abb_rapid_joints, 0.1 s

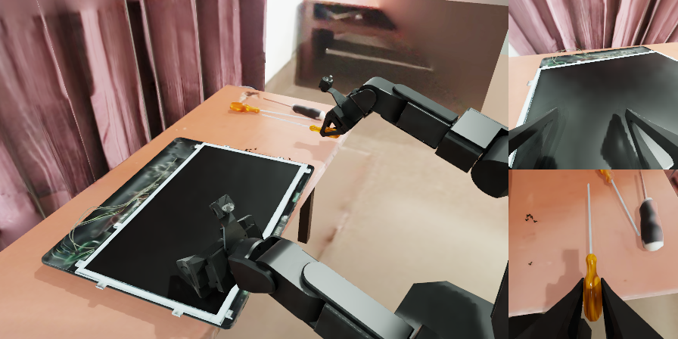R joints -16 16 -1 -87 -18 6 65, 510 -296 39, 62 6 -78, 8 -100 -1, 24. L joints -5 -6 1 105 6 0 -32, 437 227 57, 92 -2 -38, -2 -100 0, 99. Camera 41 583 573, 52 -65 -56, -78 -63 0
T_ROB_R: MoveAbsJ [-16.4,16.0,-1.1,-87.4,-17.7,6.3,65.4], vmax, fine, tool0;
T_ROB_R: g_MoveTo 24.1;
T_ROB_L: MoveAbsJ [-5.4,-5.6,1.1,105.1,5.5,-0.5,-32.1], vmax, fine, tool0;
T_ROB_L: g_MoveTo 99.3;

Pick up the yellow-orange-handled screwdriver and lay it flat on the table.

T_ROB_R: MoveAbsJ [-15.7,16.6,-0.8,-84.5,-17.4,7.2,63.2], vmax, fine, tool0;
T_ROB_R: g_MoveTo 10.0;
T_ROB_L: MoveAbsJ [-5.4,-5.3,0.8,105.0,5.1,-0.3,-32.0], vmax, fine, tool0;
